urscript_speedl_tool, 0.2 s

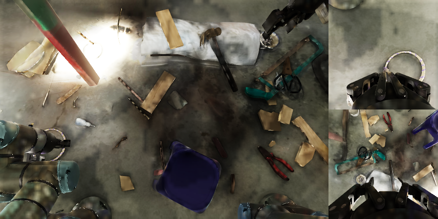R 349 479 381, 0 100 0, -94 0 -35, 76. L -406 753 58, 0 100 0, -100 0 -2, 2. Camera 770, 0 96 27, 100 0 0

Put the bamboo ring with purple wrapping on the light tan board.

speedl(in_tool([0.000, 0.000, 0.000, 0.00, 0.00, 0.00]), a=5) # right
rq_move(32) # right
speedl(in_tool([0.001, 0.000, -0.024, 0.00, 0.00, 0.00]), a=5) # left
rq_move(254) # left
